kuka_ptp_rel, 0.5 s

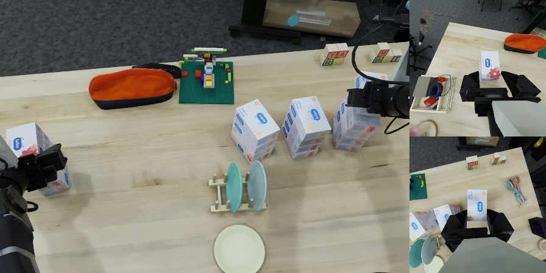R joints -11 86 74 -42 2 1, 400 -332 174, 57 -14 -81, -22 -98 2, 59. L joints 35 74 52 -20 17 15, 348 426 161, 74 17 -65, 23 -97 0, 80. Camera 19 90 768, 49 -5 -87, -11 -99 0

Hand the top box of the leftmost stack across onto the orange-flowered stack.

R: PTP_REL {A1 -0.19, A2 -0.05, A3 -0.12, A4 0.03, A5 -0.28, A6 0.14}
R: GRIP(90.5)
L: PTP_REL {A1 0.21, A2 -0.13, A3 -0.23, A4 0.28, A5 0.33, A6 0.04}
L: GRIP(41.7)
